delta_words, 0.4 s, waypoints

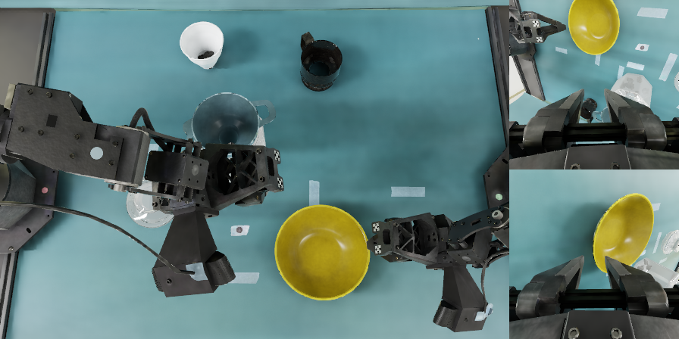R 164 709 80, -53 85 0, -85 -53 -1, 29. L -30 548 130, 46 89 6, -88 46 -8, 28. Camera 779, -4 96 28, 100 4 0

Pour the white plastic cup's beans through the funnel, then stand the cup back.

R right 10 up 14 near 1 tipaway 0 open 1 L left 9 up 15 away 54 tipnear 2 ccw 6 tipleft 2 open 1
